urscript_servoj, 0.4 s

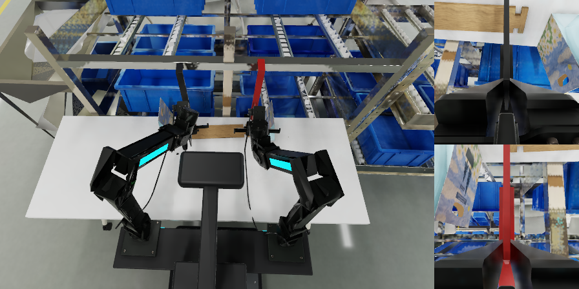R joints 22 95 38 30 20 8, 426 -151 185, 89 -1 -45, 1 100 0, 5. L joints -24 95 56 -10 -18 -25, 408 119 175, 68 3 -73, -9 100 -4, 5. Camera -115 -28 1004, 46 3 -89, 3 -100 -1
servoj([0.3796, 1.6569, 0.6666, 0.5217, 0.3482, 0.1330]) # right
rq_move(239) # right
servoj([-0.4230, 1.6624, 0.9831, -0.1703, -0.3097, -0.4365]) # left
rq_move(240) # left

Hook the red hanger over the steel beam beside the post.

servoj([0.3782, 1.6569, 0.6666, 0.5137, 0.3379, 0.1318]) # right
rq_move(255) # right
servoj([-0.4022, 1.6652, 0.9535, -0.0333, -0.2933, -0.3057]) # left
rq_move(255) # left
